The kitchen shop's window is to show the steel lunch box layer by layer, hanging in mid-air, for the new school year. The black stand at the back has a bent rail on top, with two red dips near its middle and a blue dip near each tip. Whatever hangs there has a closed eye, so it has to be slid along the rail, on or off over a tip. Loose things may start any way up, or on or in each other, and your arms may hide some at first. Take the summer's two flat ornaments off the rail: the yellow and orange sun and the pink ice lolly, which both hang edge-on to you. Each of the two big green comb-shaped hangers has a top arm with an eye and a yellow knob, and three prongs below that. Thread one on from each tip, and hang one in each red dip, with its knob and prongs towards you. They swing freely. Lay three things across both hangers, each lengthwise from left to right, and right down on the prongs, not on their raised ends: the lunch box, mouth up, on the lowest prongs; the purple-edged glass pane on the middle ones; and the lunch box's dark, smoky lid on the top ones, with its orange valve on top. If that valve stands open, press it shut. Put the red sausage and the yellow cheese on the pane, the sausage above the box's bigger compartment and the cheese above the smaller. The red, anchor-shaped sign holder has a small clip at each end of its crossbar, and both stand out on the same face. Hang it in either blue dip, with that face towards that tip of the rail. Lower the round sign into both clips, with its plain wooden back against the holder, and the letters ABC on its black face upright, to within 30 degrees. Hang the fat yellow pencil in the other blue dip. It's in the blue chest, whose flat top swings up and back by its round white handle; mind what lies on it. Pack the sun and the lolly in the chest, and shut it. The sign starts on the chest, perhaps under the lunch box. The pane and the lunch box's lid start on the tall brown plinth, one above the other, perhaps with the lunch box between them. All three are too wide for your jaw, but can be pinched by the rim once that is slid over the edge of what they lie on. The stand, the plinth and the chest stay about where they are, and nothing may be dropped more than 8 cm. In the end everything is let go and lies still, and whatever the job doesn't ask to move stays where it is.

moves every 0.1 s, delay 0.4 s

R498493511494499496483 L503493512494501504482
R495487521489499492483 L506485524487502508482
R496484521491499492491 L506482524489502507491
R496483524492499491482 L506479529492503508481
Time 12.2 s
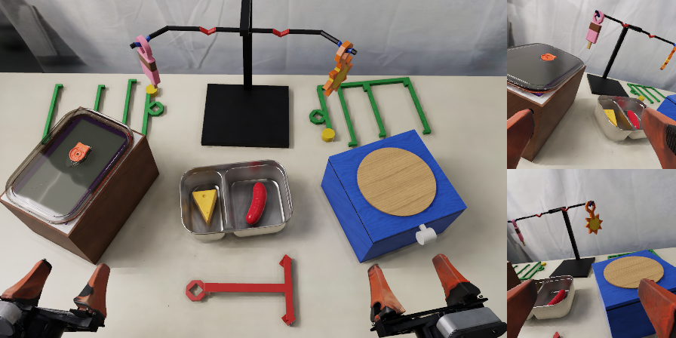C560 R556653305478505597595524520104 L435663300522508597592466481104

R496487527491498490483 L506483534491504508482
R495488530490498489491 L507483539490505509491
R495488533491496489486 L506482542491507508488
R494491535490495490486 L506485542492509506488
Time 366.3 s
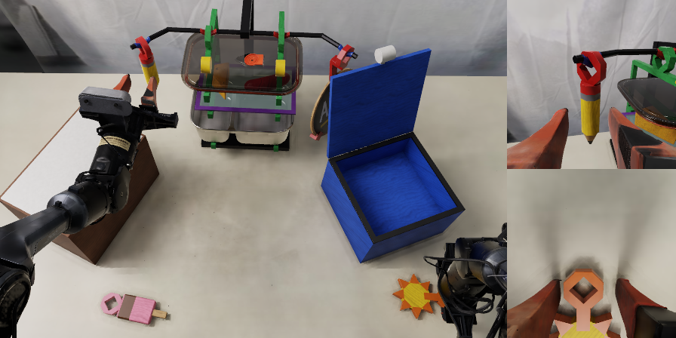C560 R596713304516598493490495401057 L451651382514495599599499486039

R500501502501500500481 L502495502
R500501500500500500488 L501495502
R500501500500500500488 L501495502
R500501500500500500488 L501495502
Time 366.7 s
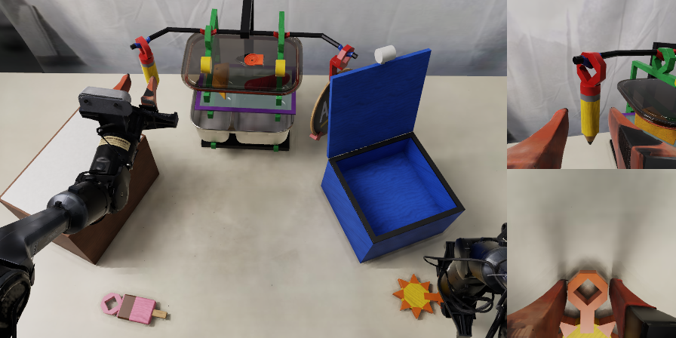C560 R597713305516599495490497401041 L451651382514495599599499486039

L501496502
L500498501
hold
hold
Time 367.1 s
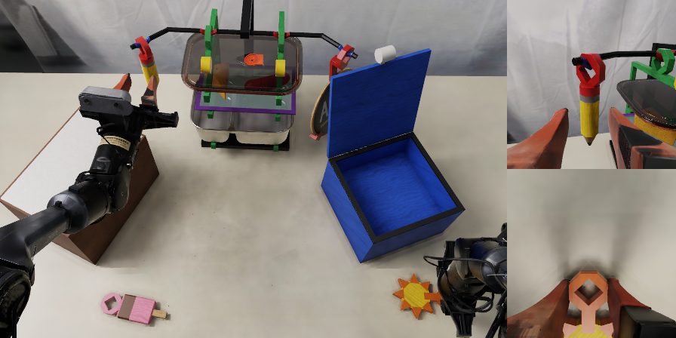C560 R597713306516599495490497401038 L451650382514495599599499486039

hold
hold
hold
hold
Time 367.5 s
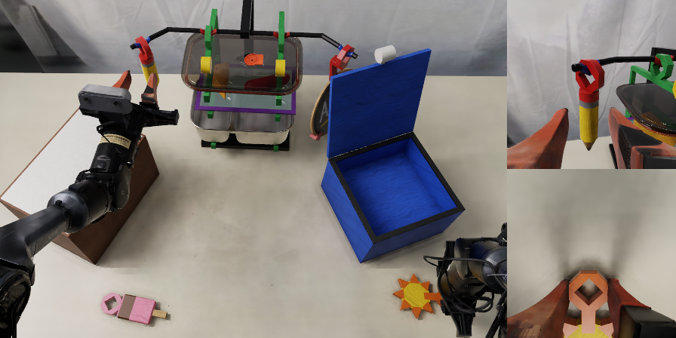C560 R597713306516599495490497401038 L451649382514493599599499486039

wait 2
R499492500 L492498488498500501500
R499483501 L484495476496499501500
R499476501 L479493467495499501500
R498473502502498501490 L476490463495499501500
R497473501502497501490 L475490462495499501500
R497474500501496501490 L476492461495499501500
R496475502501491500490 L476493461494498501500
R495477504501487500490 L476494461494498501500
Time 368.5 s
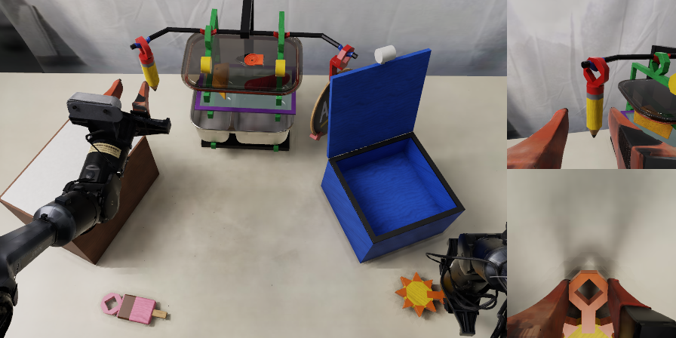C560 R597709306517598495490496401038 L446647374513497599599498487039

R494479505501484500490 L477494461494498501500
R493479507501482500490 L477495461495498501500
R493479509501482500490 L477496460495497501500
R493479510501482500490 L477496460495496501500
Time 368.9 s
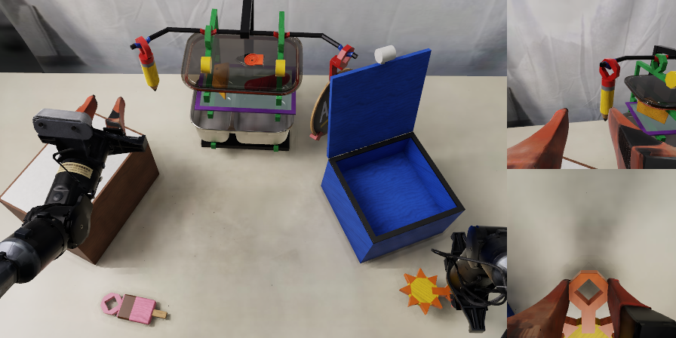C560 R597702306517598496496496400038 L440644363511501599599498489039

R492480510501482500490 L477497460495496501500
R491480511502482500490 L476497460495495501500
R491480512502482500490 L477498460495495501500
R490480513502482500490 L478498459495494501500
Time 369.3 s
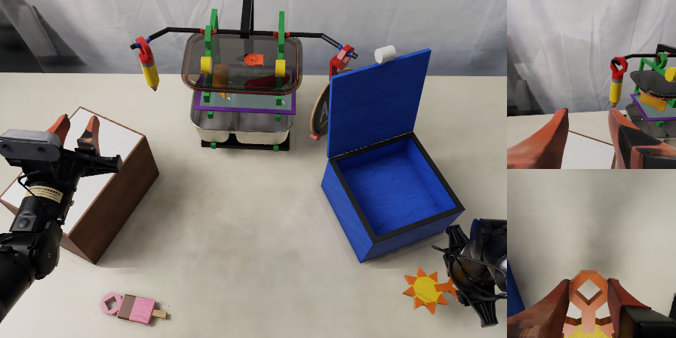C560 R596697308518598498514496401038 L433640350509505600600498492039

R490480513502482500490 L479499458495494501500
R489481514502482500490 L479500458496493501500
R489482514501482500490 L481501457496493501500
R488484515500482500490 L482501457496493501500
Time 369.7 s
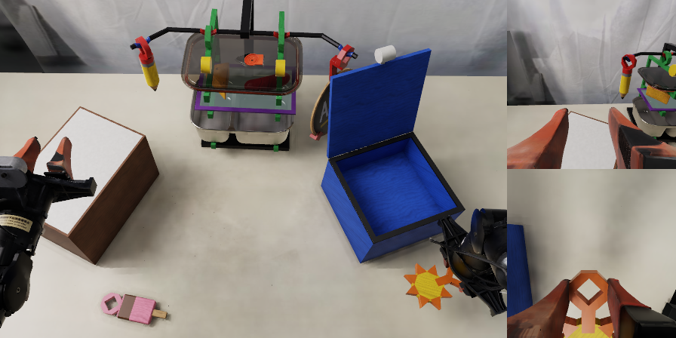C560 R593692312518598502534495406038 L425637336502508600600498498039

R487485514500482501490 L484501457496493501500
R487486515500482501490 L485502456497492502500
R486487515500481501490 L487501455498492502500
R486487515500481501490 L488501455498492502500
